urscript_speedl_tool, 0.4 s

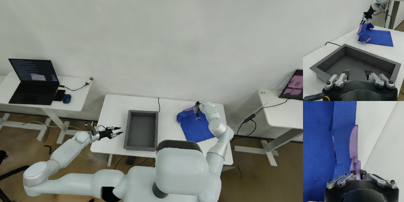R 445 1350 854, -3 82 57, -37 -54 76, 11. L -205 1222 545, 75 50 44, 51 0 -86, 38. Camera 1452, 2 83 56, 100 -2 0

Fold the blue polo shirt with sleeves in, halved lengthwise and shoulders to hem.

speedl(in_tool([0.003, -0.007, 0.040, -0.08, 0.00, 0.00]), a=5) # right
rq_move(255) # right
speedl(in_tool([0.000, 0.000, 0.000, 0.00, 0.00, 0.00]), a=5) # left
rq_move(152) # left
